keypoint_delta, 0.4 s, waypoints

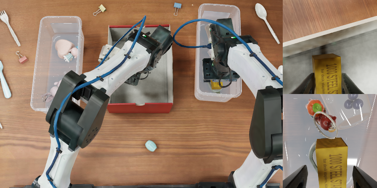R 238 856 334, 10 99 10, 99 -10 0, 51. L -60 852 355, -40 89 23, 30 -11 95, 30. Camera 906, 0 95 31, 100 0 0

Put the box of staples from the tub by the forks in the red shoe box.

R500509499540496499461504499 L498516501503499509495501485
